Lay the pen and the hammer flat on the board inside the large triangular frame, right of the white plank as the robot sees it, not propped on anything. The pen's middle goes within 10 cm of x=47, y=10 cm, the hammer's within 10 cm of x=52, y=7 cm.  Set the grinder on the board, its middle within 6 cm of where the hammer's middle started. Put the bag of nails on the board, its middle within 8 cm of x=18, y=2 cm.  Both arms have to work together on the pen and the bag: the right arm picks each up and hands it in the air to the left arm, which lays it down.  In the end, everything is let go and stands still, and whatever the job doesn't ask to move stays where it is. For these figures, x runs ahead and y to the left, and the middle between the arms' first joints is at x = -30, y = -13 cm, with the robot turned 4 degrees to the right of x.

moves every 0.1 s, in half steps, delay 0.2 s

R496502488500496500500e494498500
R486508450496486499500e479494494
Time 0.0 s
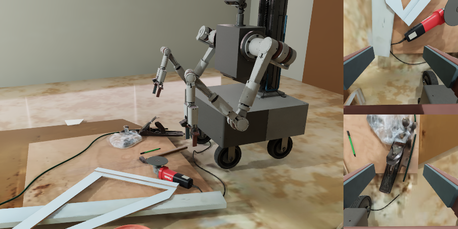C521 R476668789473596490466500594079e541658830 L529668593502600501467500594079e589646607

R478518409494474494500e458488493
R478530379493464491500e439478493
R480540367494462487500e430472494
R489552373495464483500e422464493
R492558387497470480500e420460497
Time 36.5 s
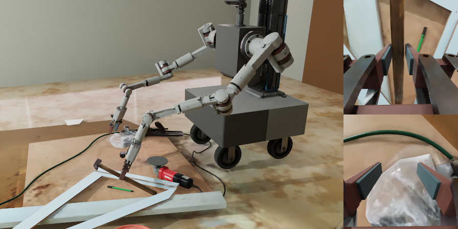C521 R402722756460591509539508592061e498631806 L445708585459591498499501600023e562610589

L493528502e501528526
L495528502501500504490e501528528
L494526506
L500516500
L497512503500498506490
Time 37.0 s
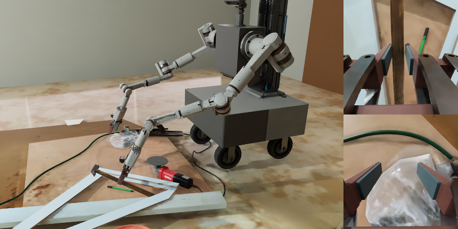C521 R402722756460591509539508592061e498631806 L442715585455589499500501600023e562615594

L493514502500500513490
L497520501500500511490
L499518497501500509490
L497516501501500509490
L498514499499500508490
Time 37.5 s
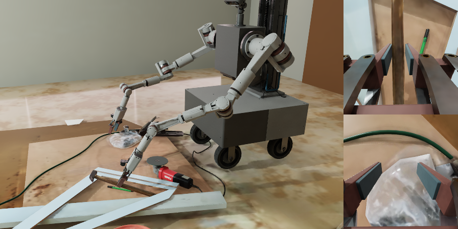C521 R402722756460591509539508592061e498631806 L441719586448585499499501600023e565619595

L498512499500500506490
L498510499500500506490
L497510501499500508490
L500510500501500509490
L500510500501500509490
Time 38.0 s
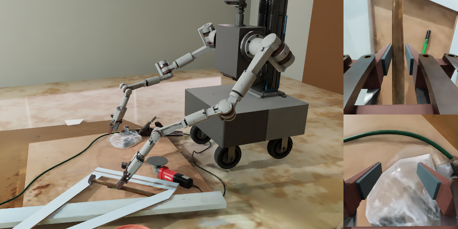C521 R402722756460591509539508592061e498631806 L440722586442581499499501600023e568622594

L498508499500500506490
L500508500500500506490
L500506500e513516505
L502508501501500504490
L500506500500500506490
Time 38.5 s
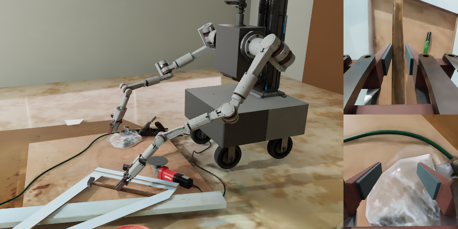C521 R402722756460591509539508592061e498631806 L439724586436577499499501600023e571626594

L499506502
L499506502501498503490
L500504500501500504490
L500504500
L500506500501500504490
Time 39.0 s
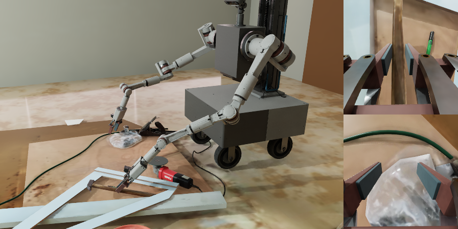C521 R402722756460591509539508592061e498631806 L439725586433574499499501600023e573629595

L497504501
L500506500501500504490
L498504499500500506490
L500506500
L502504501
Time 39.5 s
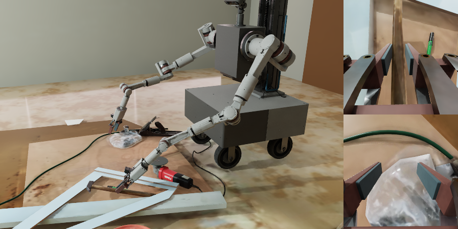C521 R402722756460591509539508592061e498631806 L439726585429571499499501600023e574630596

hold
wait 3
L498512499
L496524499
L495524502
L497524503
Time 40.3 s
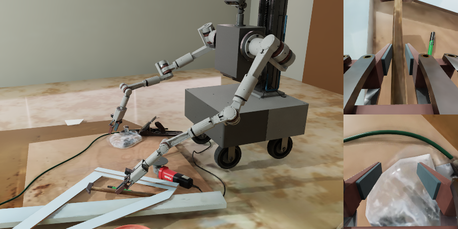C521 R402722756460591509539508592061e498631806 L438728585429570499499501600023e573630597

L499526502
L497514501
L497502501501500503520
L499500502502500501520
L500502500500498500518
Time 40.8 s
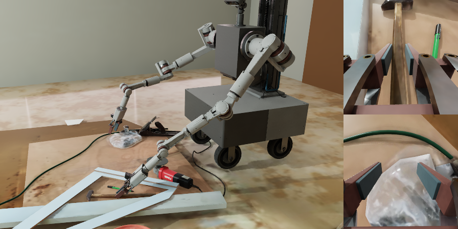C521 R402722756460591509539508592061e498631806 L438733585429570499499501600023e566626603

hold
hold
hold
hold
L504488501500500500506
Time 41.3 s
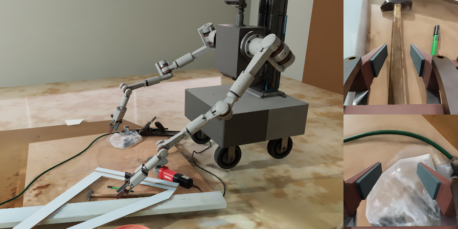C521 R402722756460591509539508592061e498631806 L438733586428570499499501600041e566626603

L508478501500500500506
L512480496
L510478497500500500519
L509476499500500500518
L509474499500500500512
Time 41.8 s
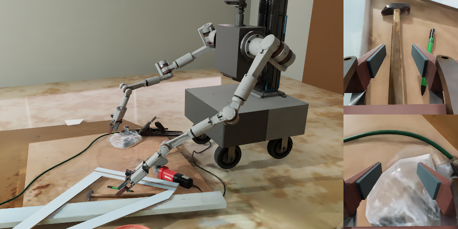C521 R402722756460591509539508592061e498631806 L439729586428570499499501600049e574631598

L509474499
L504484499
L506484500499500502515
L508476501500500500515
L506482500500500500511
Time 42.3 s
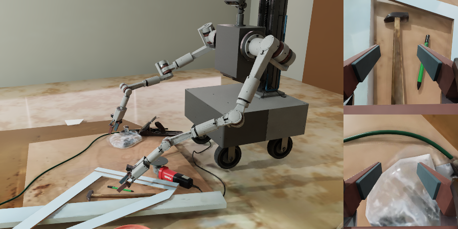C521 R402722756460591509539508592061e498631806 L440723586428570499500501600065e580633594

L502492501
hold
hold
hold
R501512498
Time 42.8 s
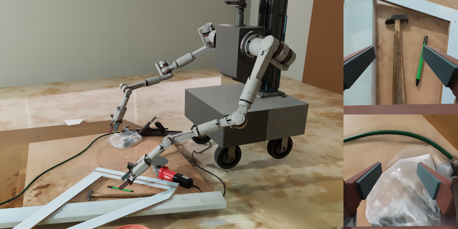C521 R402722756460591509539508592061e498631806 L441720586428570499500501600077e583634592

R499524496
R499528496
R501528496
R502528494
R501522496
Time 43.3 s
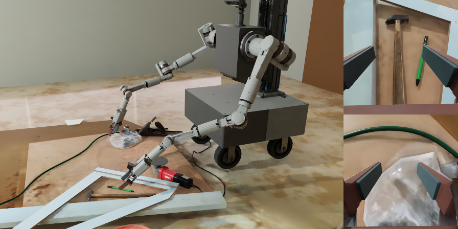C521 R402727755460591509539508592061e499631803 L441720586428570499499501600077e583634592

R501522498
R501526498
R501524498
R513512494
R522504491499500497500
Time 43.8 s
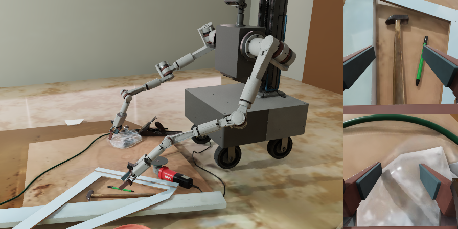C521 R402733754460591509539508592061e500632799 L441720586428570499499501600077e583634592

R527502491e515516501
R527502491499502496500e516516502
R526504488
R524500487497500497500
R528502489
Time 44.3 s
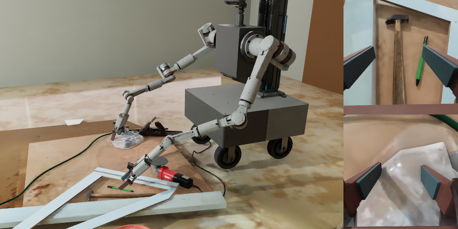C521 R407734752462592509540507591061e502634799 L441720586428570499499501600077e583634592

R527502491499500496500
R527502491
R524502492499500497500
R527504491498500495500
R527502491498500495500
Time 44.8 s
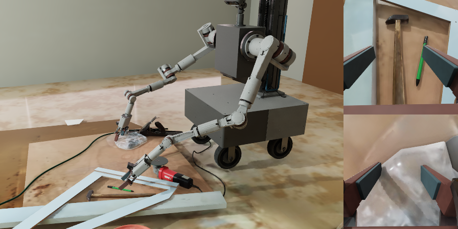C521 R414734749465593508540507591061e504637801 L441720586428570499499501600077e583634592

R528502489498500495500
R528502489498500495500
R527502491498500495500
R527502491498500495500
R527502491498500495500
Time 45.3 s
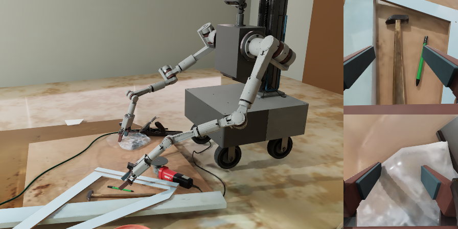C521 R421735746469595506541507591061e506639802 L441720586428570499499501600077e583634592

R527502491498500495500
R527502491498500495500e514510497
R527502491498500495500e514510497
R530502488498500493500
R528502489498500495500
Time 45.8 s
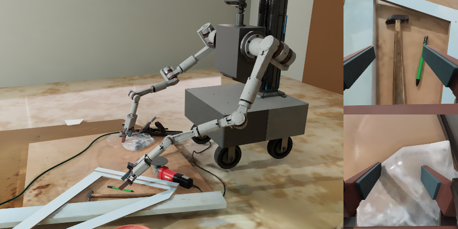C521 R427735745473596504541507591061e508641803 L441720586428570499499501600077e583634592

R528502489498500495500
R527502491
R525502490498500495500
R527502491498500495500
R527500491498500495500
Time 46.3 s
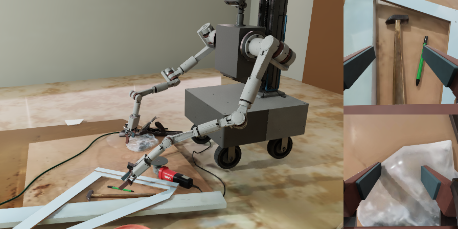C521 R434735742478597502542507591062e511643803 L441720586428570499499501600077e583634592

R529502489498500493500
R528502489
R528500489498500495500
R527502491498500495500
R525502490498498495500
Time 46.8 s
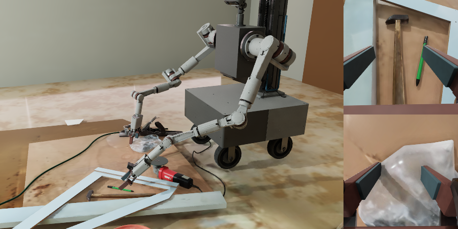C521 R441735739483598501542507590062e512644804 L441720586428570499499501600077e583634592

R527502491498500495500
R527502491498500495500
R529502489498500495500
R529500489498500495500
R528500489498500495500
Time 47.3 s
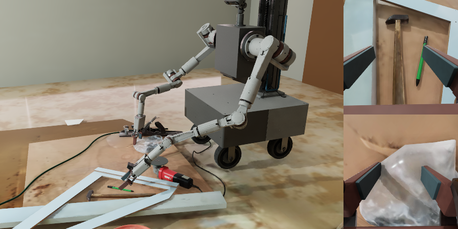C521 R448735736487599499543507590062e514646804 L441720586428570499499501600077e583634592

R525502490499500496500
R527502491498500495500
R528500489498500495500
R528502489498500495500
R528502489498500495500
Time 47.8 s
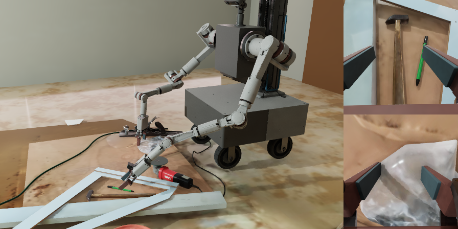C521 R455735734492600497543507590062e516647804 L441720586428570499499501600077e583634592

R529502489498500493500
R529500489498500493500
R525500490
R525502490497500497500
R528502489498498495500
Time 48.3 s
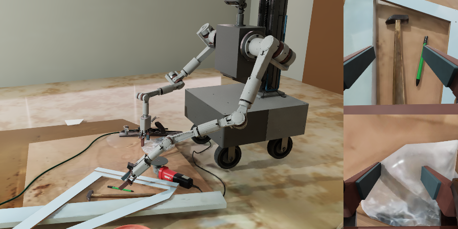C521 R462735731497600495543506590062e519648804 L441720586428570499499501600077e583634592

R529502489498500493500
R528500489
R529502489498500495500
R528502489498498495500
R525500490498500495500
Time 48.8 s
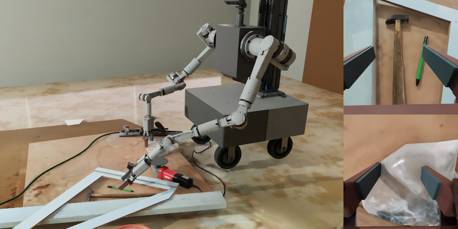C521 R469736728501600493543506590062e521650803 L441720586428570499499501600077e583634592

R527500491498500495500
R529502491498500495500
R529502489498500495500
R528500489498500495500
R528500489498500495500
